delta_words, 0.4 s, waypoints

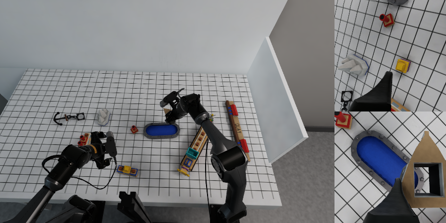R 41 828 511, -29 91 28, 73 2 68, 61. L -242 800 332, 19 86 48, 25 43 -87, 87. Camera 988, 1 84 54, 100 -2 0

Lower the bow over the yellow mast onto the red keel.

R right 84 up 29 away 27 tipaway 2 cw 32 close 12 L tipaway 0 close 1
